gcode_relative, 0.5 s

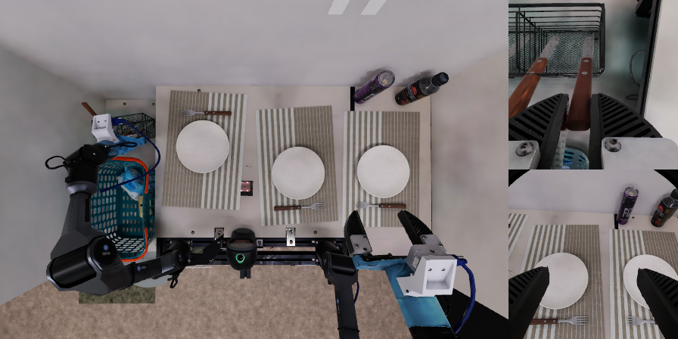R 201 -284 326, 78 0 -63, 3 -100 4, 96. L 429 445 39, 41 6 -91, 14 -99 0, 17. Camera 300 0 761, 2 -1 -100, 0 -100 1

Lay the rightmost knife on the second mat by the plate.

T1 G91 G1 X25.4 Y37.0 Z-13.9 A9.3 B5.5 C0.4 S86.0
T2 G91 G1 X-21.5 Y-3.8 Z33.2 A0.4 B-0.1 C0.1 S0.0
